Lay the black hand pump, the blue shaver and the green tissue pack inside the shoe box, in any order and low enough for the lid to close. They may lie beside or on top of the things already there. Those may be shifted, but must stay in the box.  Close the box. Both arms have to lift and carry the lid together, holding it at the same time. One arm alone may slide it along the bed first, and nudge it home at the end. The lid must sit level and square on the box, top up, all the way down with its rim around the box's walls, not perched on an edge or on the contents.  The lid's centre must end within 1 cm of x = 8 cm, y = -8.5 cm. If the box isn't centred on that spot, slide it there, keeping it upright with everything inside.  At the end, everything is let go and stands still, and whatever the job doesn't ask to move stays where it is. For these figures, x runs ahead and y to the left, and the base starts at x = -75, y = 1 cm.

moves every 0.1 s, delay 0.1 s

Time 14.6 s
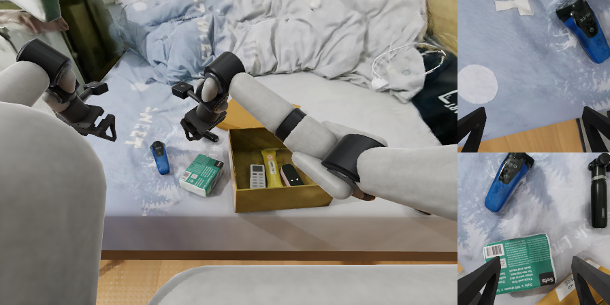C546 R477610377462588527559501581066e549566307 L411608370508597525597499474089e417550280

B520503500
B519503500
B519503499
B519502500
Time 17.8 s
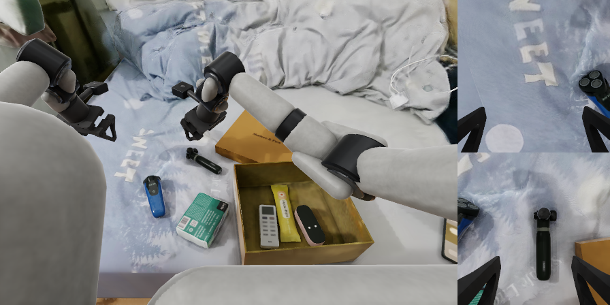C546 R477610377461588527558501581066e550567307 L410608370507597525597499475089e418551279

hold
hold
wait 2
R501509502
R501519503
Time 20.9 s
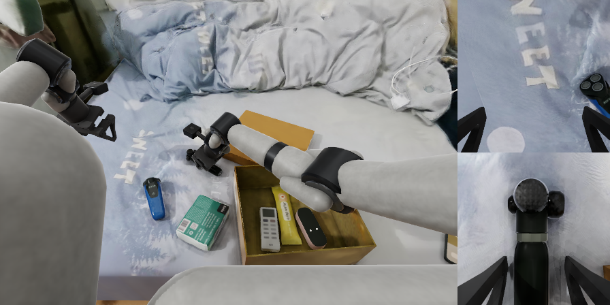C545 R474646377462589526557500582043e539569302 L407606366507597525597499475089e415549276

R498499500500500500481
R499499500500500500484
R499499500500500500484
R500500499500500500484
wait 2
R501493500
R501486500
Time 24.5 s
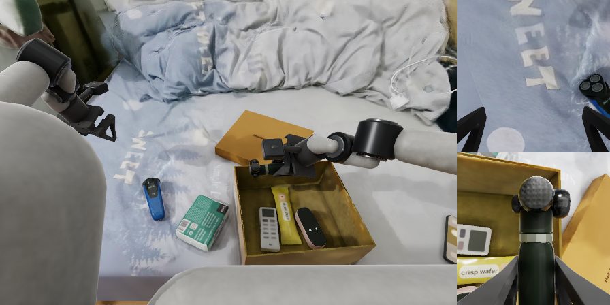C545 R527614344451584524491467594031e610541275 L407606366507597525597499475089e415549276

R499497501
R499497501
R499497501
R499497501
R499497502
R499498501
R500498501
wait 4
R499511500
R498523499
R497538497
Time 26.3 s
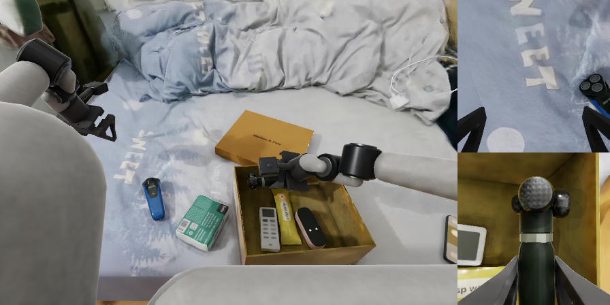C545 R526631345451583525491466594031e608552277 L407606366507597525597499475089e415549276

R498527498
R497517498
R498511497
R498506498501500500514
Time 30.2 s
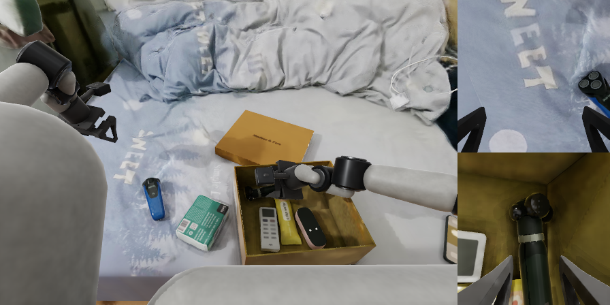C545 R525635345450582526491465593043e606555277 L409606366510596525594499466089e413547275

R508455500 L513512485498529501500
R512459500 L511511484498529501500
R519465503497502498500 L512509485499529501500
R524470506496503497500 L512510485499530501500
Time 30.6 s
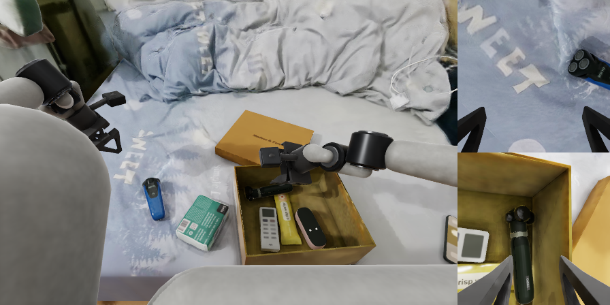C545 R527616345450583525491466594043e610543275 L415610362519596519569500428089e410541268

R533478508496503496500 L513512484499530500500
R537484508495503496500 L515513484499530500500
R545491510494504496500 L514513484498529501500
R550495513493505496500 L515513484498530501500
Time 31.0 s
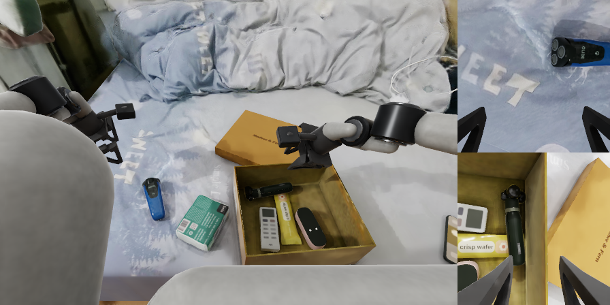C545 R539608349454586522492472596043e612534272 L421614357525596510534501406089e408540265

R553498513493505495500 L515513484498530500500
R551498512493505495500 L513513484498529500500
R549497511493505496500 L513514484498529500494
R550497512493505497500 L516513486499530500494
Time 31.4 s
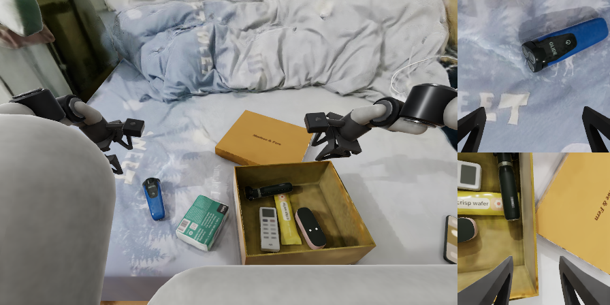C545 R557607354460590517496480598043e613531270 L426617352526597500497500400088e408542265

R551497512494505496500 L517512487499530500495
R550497512493504496500 L515511488500529500500
R549496511493504496500 L515509490500529499500
R548496513494504496500 L515510489499530500500
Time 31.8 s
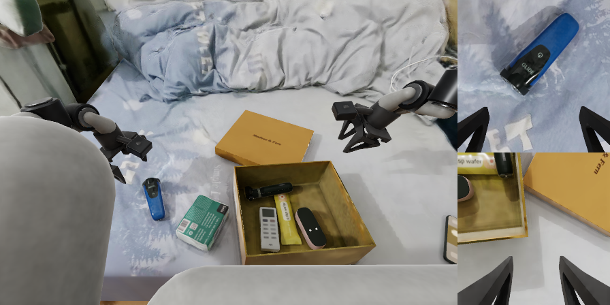C545 R576605360466593511500488599043e613529270 L433622347523597488455500410083e410547268

R545497512494504496500 L516510489500530500500
R545498512493504497500 L517509490500530499500e510506515
R543499512493504497500e496515513 L515509490500529500500e512502517
R542500512494503497500e494516515 L515508491500530501500
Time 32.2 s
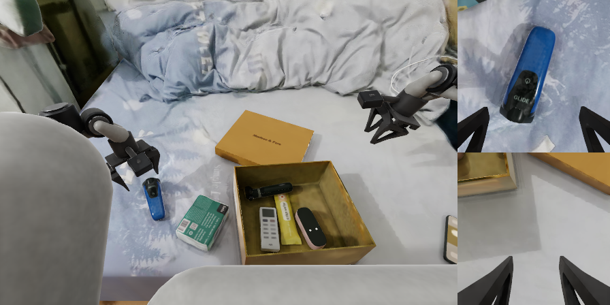C545 R598601367473596505506497600043e612532274 L439627341516596478420500441083e414552273

R524512505496502499500 L514511495501521500500
R508523498496501500500 L509518497500512500500
R498517497 L504514497499505500500e507500508
R497508498 L503506499e504495505
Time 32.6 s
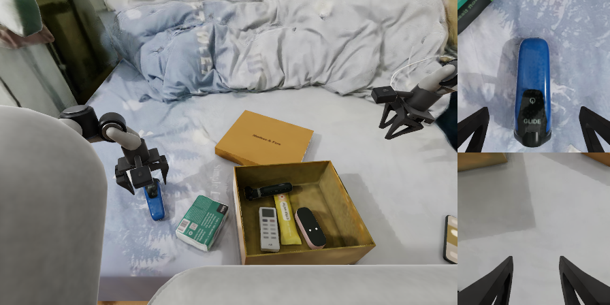C545 R604604369474596503507499600043e611536278 L442633339510596475409499459083e417554277

R501504497 L501497502
R502503497 L500495505
R503503497 L500498502
R503503497 L501499502
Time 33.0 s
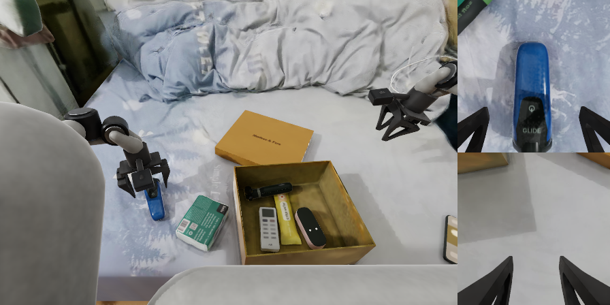C545 R604605369474596502507499600043e610537278 L442633339510596475409498460083e418554278

R502503498 L501499501
R501503498 L501499502
R501502499 L501499502
R501502498 L501499501
R501502498 L501498501
R501502498 L501498502
R501503498 L501499502
R501502498 L501499501
R501502499 L501498501
R501502499 L501498502
L501499502
L501499502
L501498502
L501498501
L501498501
L500499502
L501499502
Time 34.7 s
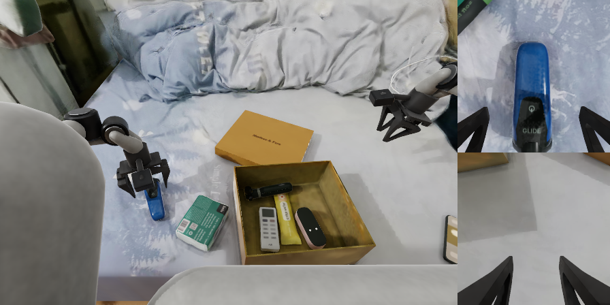C545 R604605369474597502508500600043e610537278 L442633339510596474409498459083e418554278

L501498501
L501498502
L500510502501500499500
L500522502502501498500
L503529500
L505532496e511516506
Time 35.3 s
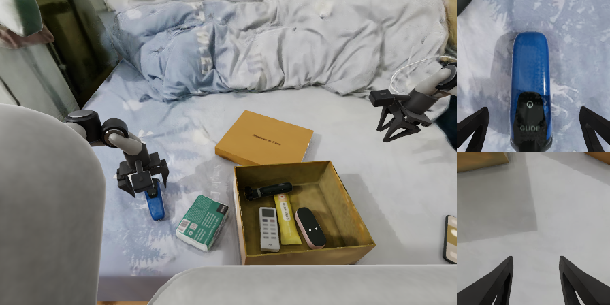C545 R605605369474597502508500600043e610537278 L441639340509597477408499460083e420557279

L505522499500500499460e509509506
L503512501500500499460
L504504502500500499460
L503501501500500499480
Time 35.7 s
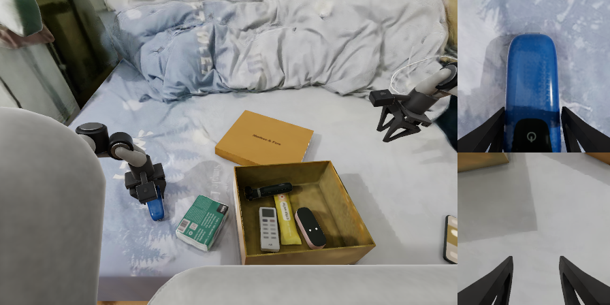C545 R605605369474597502508500600043e610537278 L442645339510597476408500460046e422561280

L502500501500500499484
L502500501500500500484
L502500501500500500484
L502500500
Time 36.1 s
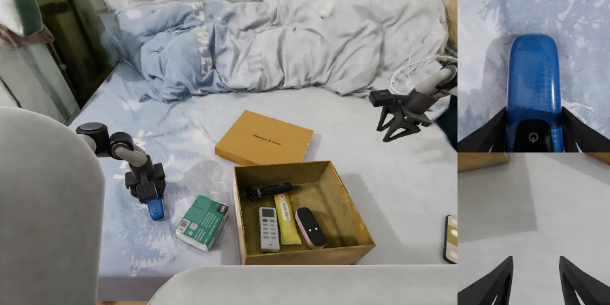C545 R604605369474597502508500600043e610537278 L442645339511596476408500460046e422561280

L503500500
L502500500
L502499501
L502500501
L502500501
L503500500
L503500500
L502500501
L502500501
L503500500
L502500500
L502500501
L502500501
L502500500
L502500500
L503500500
L502500500
hold
L502499501
L502492501
L502485500
L514469498501501499490
L522456498502501499490
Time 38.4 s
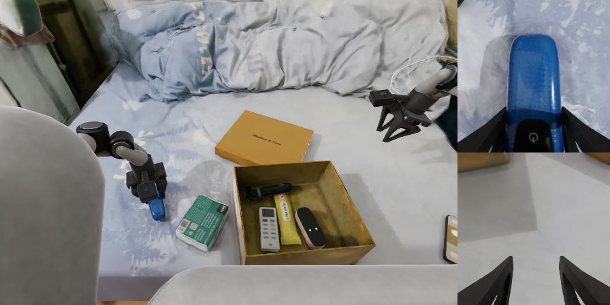C545 R604605369474597502508500600043e610537278 L445641338512596475408501460046e420558279

L538453496502503498490
L545457494502504498490
L554464490501505497490e498474501
L557466489501505497490e502477505
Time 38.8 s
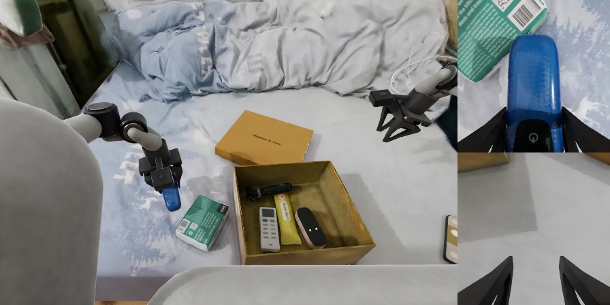C545 R604605369474597502508500600043e610537278 L460627336513596477406504465046e417549278

L558465492502504496490
L561463493503504495490
L563470491502505496490
L566478486501506496490
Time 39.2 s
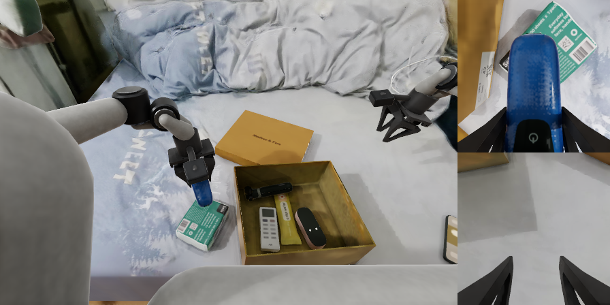C545 R604605369474597502508500600043e610537278 L482614333516596478405509470046e419544280

L569484486501506495490e520501521
L570488486501506495490e525502524
L571492489502506495490
L572495490502506494490
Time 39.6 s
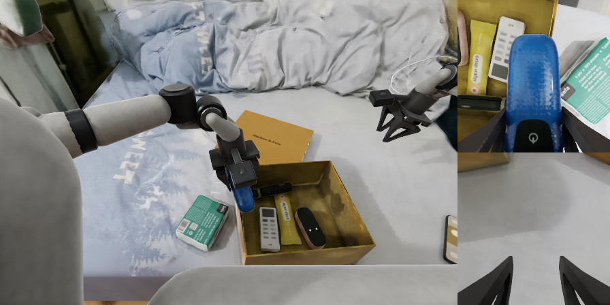C545 R604605369474597502508500600043e610537278 L507610328519595477404513477046e427546288

L573499487501506494490
L572502485500505495490e543514524
L571503486500505495490e546511522
L572501487501506495490
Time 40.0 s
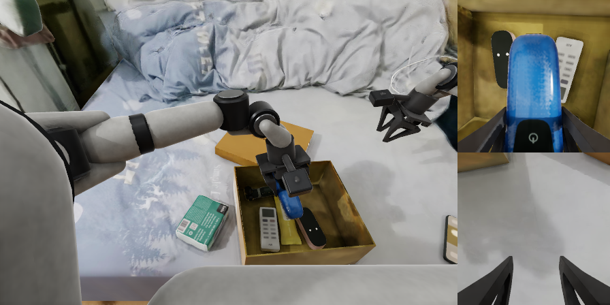C545 R604605369474597502508500600043e610537278 L534611323522595476403519484046e441553297

L567497490502505494490
L561498488501505494490
L542501488500503496490
L528500493500502497490e521498505
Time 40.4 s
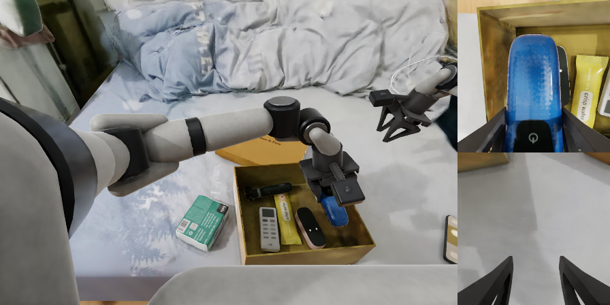C545 R605605369474597502508500600043e610537278 L557612320526594477403524491046e457557303

L514498497e510494503
L506497500
L504496498
L504496498
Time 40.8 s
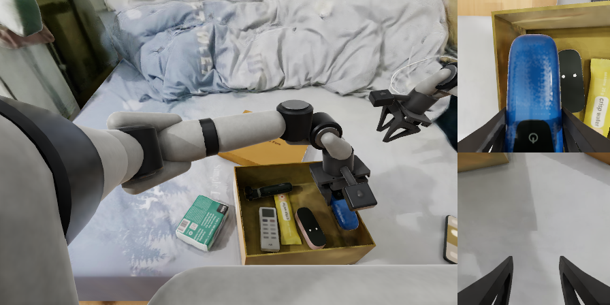C545 R604605369474597502508500600043e610537278 L561613320526594477403525491046e462557304

L504496498
L504496498
L504496498
L503496498
L502497499
L502497499
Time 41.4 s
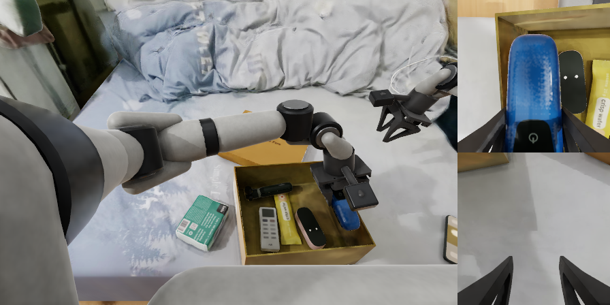C545 R604605369474597502508500600043e610537278 L562613319527593477404526491046e462557303

L502498499
L501498499
L501498499
hold
L501498500
L501498500
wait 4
L501514499
L501528499499499501490
L499543499
L498550498
L499543499
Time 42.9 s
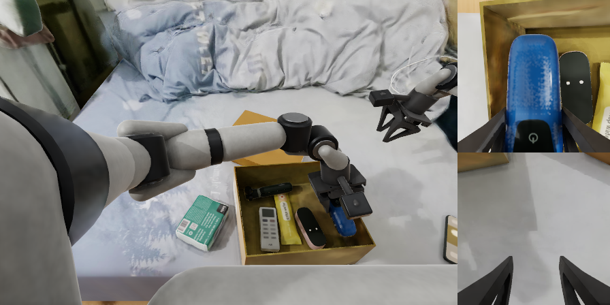C545 R604605369474597502508500600043e610537278 L562626319527593476404525490046e465561302

L500535498
L500522498
L500513498
L500506499501501500514
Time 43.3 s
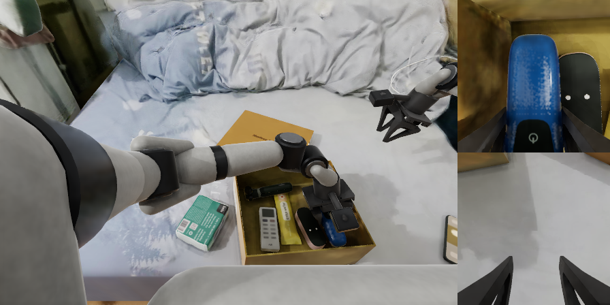C545 R604605369474597502508500600043e610537278 L562635319527593476404525490046e467565301

L500504500501501500514
L499503499500501500512
L497504500
L496504500
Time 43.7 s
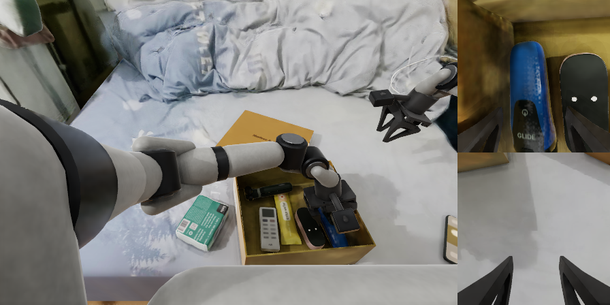C545 R604605369474597502508500600043e610537278 L563635319528593476404527491058e467566301

L497504501
L497504501
L497504500
L497503500
L497503500
L497503500
L497503501
L497503501
L497503501
L497503500
L497503500
L497503500
L497502501
L497502501
L497502501
L497502500
L498502500
L498502501
L498502501
L497502500
L497502500
L498501501
L498502501
L498502501
L498502500
L498502500
L498502501
L498483501
L497466501
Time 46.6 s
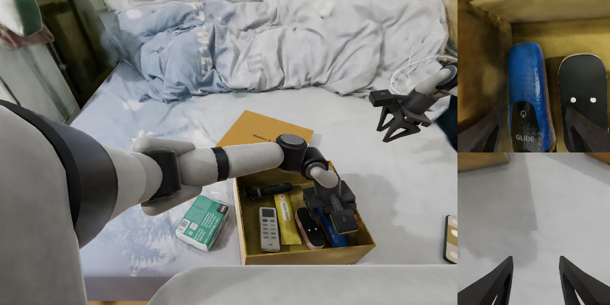C545 R605605369474597502508500600043e610537278 L563635318528593476404527491058e466565301

L485457502499492502500
L473461506498483503500
L455477506496475505500
L448488507495471505500
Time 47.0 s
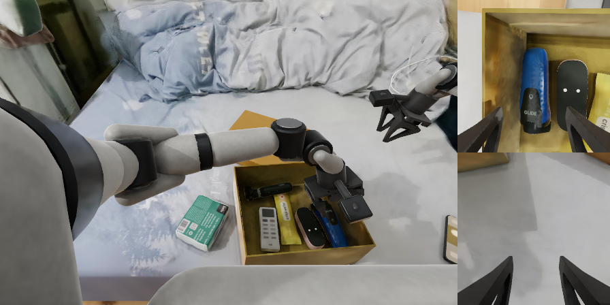C545 R605605369474597502508500600043e610537278 L559619317532592478406527478058e457560301

L446492505494469504500
L448492504494469503500
L449491502493469503500
L448491503493469502500
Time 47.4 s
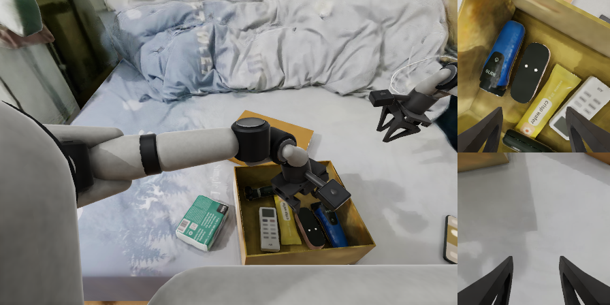C545 R604605369474597502508500600043e610537278 L540615319536592484423520439058e438555294

L449490503494469500500
L449489504494469500500
L449491502493469500500
L449491502493469500500
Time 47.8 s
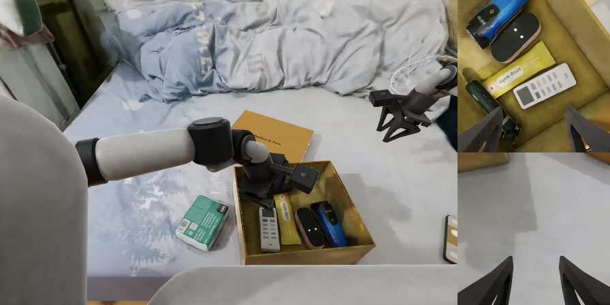C545 R604605369474597502508500600043e610537278 L520609320542591494460513409058e422548281

L449496501493469499500e472475468
L449500500494469498500e475471467
L448513502495470498500
L450522503496471498500
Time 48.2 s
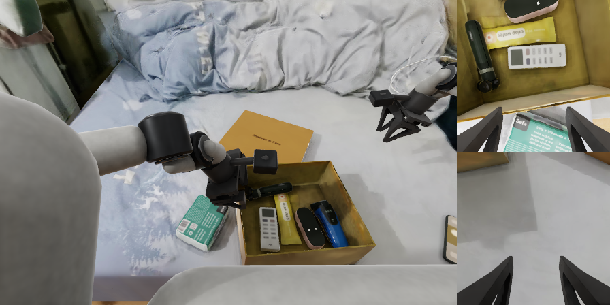C545 R604605369474597502508500600043e610537278 L501607321546588508501508400058e413542269

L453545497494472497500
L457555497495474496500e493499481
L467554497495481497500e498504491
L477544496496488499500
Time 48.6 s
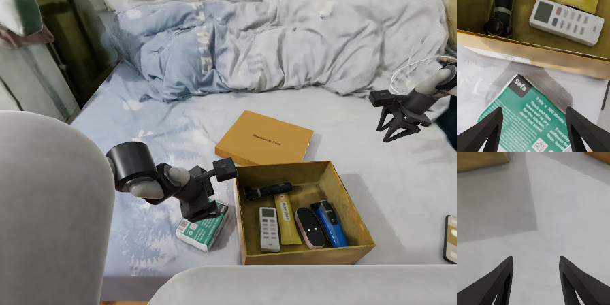C545 R604605369474597502508500600043e610537278 L487624321547587517533501405058e409541262

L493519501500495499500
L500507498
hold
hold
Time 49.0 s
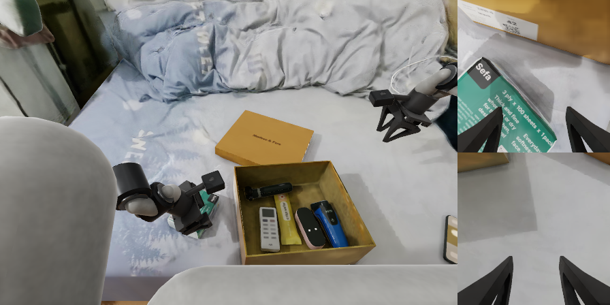C545 R604605369474597502508500600043e610537278 L483632320546587520540500408058e409543261

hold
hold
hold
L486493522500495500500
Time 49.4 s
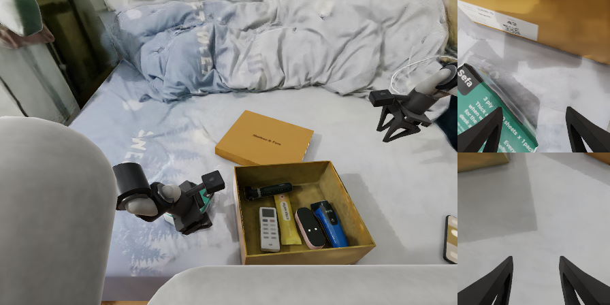C545 R604605369474597502508500600043e610537278 L483632321546587520540500408058e409543261

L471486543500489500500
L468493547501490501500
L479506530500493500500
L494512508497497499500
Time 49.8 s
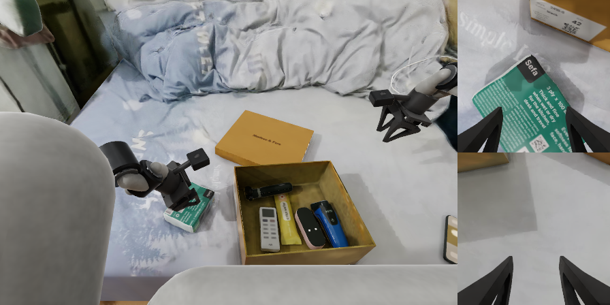C545 R604605369474597502508500600043e610537278 L473629335542587527551503414058e409542263

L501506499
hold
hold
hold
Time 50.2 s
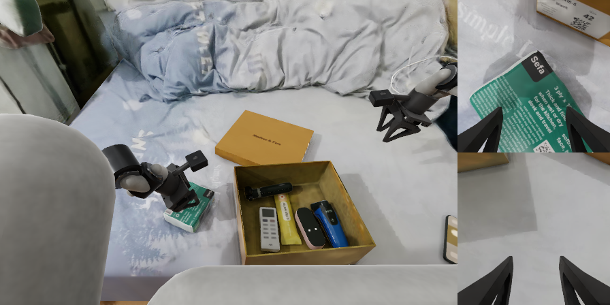C545 R604605369474597502508500600043e610537278 L473633336542587526552500415058e410545263

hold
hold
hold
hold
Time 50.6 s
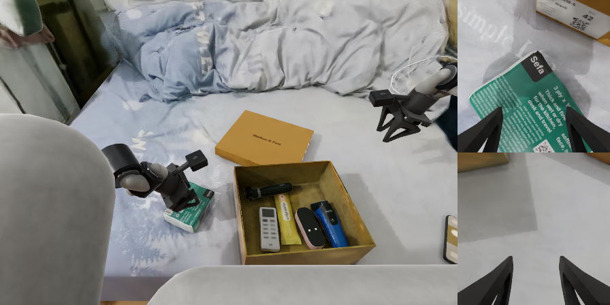C545 R604605369474597502508500600043e610537278 L473632336543587526552500415058e409545263

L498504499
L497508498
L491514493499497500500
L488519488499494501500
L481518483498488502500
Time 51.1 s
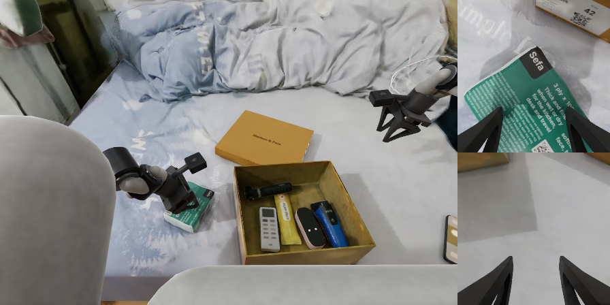C545 R604605369474597502508500600043e610537278 L471636334542587526554499416058e409545262

L477516481497483503500
L478509480498481502500
L481506479499480501500
L484494481500483500500
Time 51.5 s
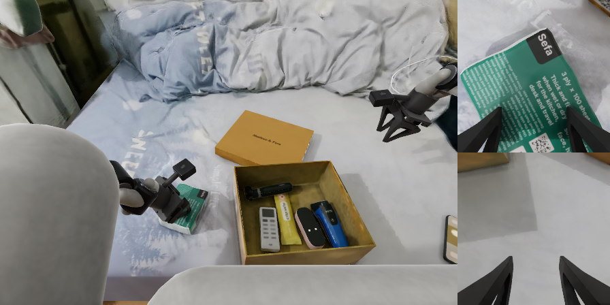C545 R604605369474597502508500600043e610537278 L464638330533587536574499433058e408543259

L488483485501487499500
L491481492502493500500
L491484496501497501500
L495492497
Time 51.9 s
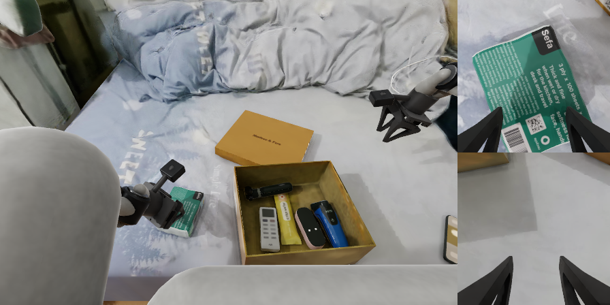C545 R604605369474597502508500600043e610537278 L461632326530587540581499441058e407537256

L498497497
L500501497
L500501497
L500501497
L500500497
L500500497
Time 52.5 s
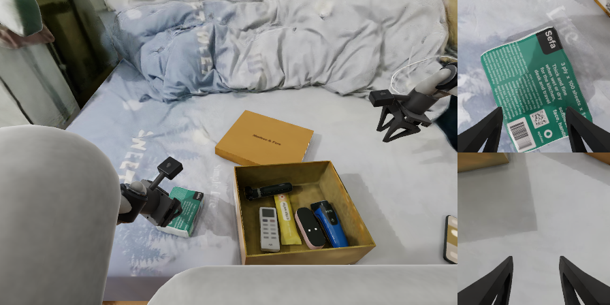C545 R604605369474597502508500600043e610537278 L461631326530587540581499441058e407535255

L499500498
L499500498
L499500498
hold
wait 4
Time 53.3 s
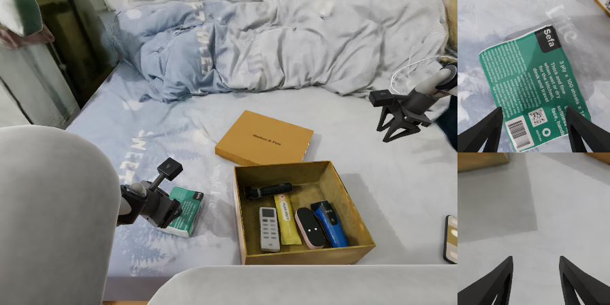C545 R604605369474597502508500600043e611536277 L460631326530587540581499442058e407534255

hold
R490499497 L498497501499504500492
R481499493501501500500 L497493502498508500492
R459499487503501500494 L496494504498510500482
R447497483505502500494 L493495506499509501487
R439496480505502500490 L493498505498508501480
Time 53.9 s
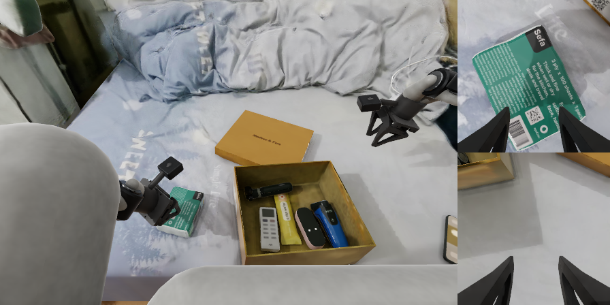C545 R590607364474596505509497600037e612534274 L461630326535587534574496433037e407533255

R440496479505503500494 L492499505498509501488
R441496479504503500492 L493498506498509501481
R439497479504502500495 L494498506498509501488
R437497481505502500491 L494498506498510501480
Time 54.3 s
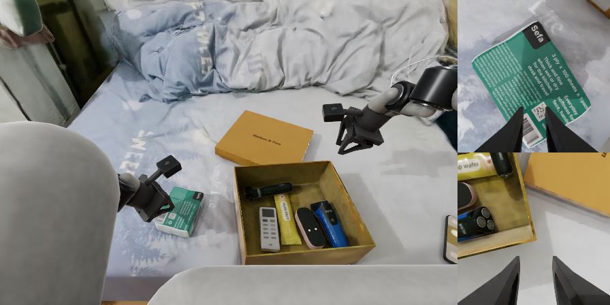C545 R569607356474596511513492599029e613531272 L459630326538588528567494426016e407532255

R433497480505501501494 L494498506497511500488
R432497479505501502491 L493498507496514501500
R432498479504502501495 L492497508496517501500
R431499479504501501492 L492497509496520501500
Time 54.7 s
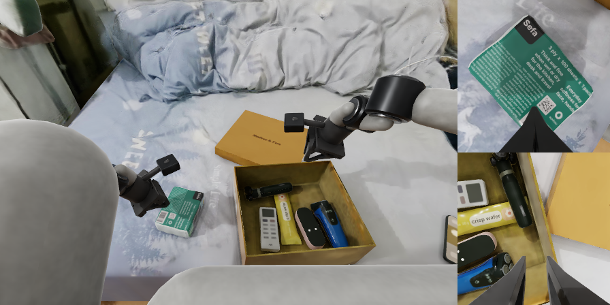C545 R544607348475595519517485597018e609536277 L457630327542589516553490416000e407533257

R429500477504500502495 L491497509495521501500
R429500475504501502493 L492496511495522501500e504506513
R429500475503501502500 L493495511495522502500e505507514
R427499474503500503491 L493495510495522503500
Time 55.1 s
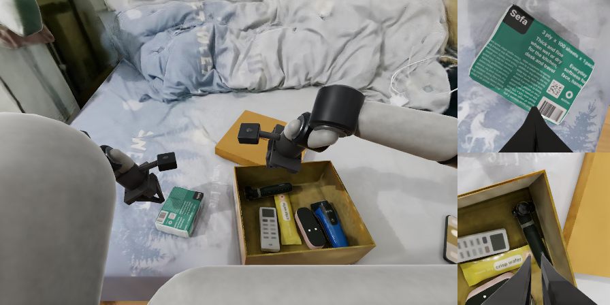C545 R516607339476593527522478595005e596553289 L452629329542591494523483404000e408536261

R427499475503500503494 L495496509495522502500
R435515478503501502500e444536516 L492497510496521503500
R443529483504502500500 L492496511496521503500
R451546482 L493500510496521504500
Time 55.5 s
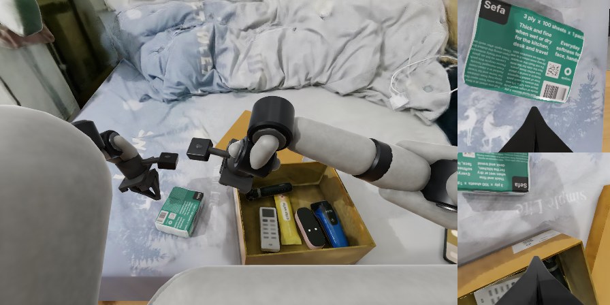C545 R494611331475592532524474594000e578567295 L450629331536591477497476403000e410540265

R461554483501500501500 L493505510497521504500
R478548493e482524487 L497510507498513502500
R486538494 L499514506499505501500
R492519495 L499509503
